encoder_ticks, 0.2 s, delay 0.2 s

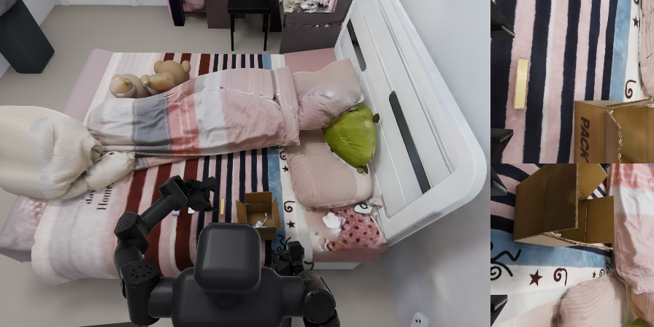R joints 60 -18 -1 -142 -15 24 -4, 265 -221 135, 82 15 -55, 17 -99 -2, 105. L joints -46 34 -68 -69 17 17 -54, 509 98 78, 4 -62 -78, -100 -7 1, 104. Camera -108 -39 1360, 55 -1 -83, 0 -100 1
2731,1839,2035,436,1882,2326,2004,105,1525,2430,1278,1262,2246,2246,1430,104

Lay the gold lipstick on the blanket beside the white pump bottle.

2731,1839,2035,436,1882,2326,2004,105,1517,2480,1296,1153,2265,2322,1444,103
